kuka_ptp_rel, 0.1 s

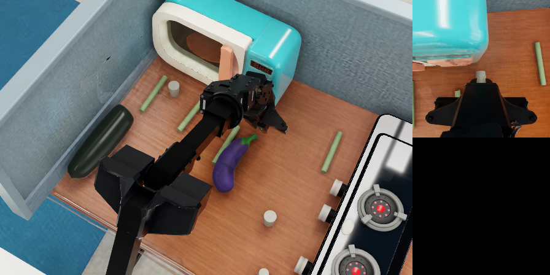R joints 4 33 -4 -12 43 14, 447 9 45, 31 -10 -94, -7 -99 8, 13. Camera -11 -160 857, 42 25 -87, 51 -86 0

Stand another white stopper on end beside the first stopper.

PTP_REL {A1 0.18, A2 -0.56, A3 -0.77, A4 -0.41, A5 3.67, A6 -2.10}
GRIP(9.0)
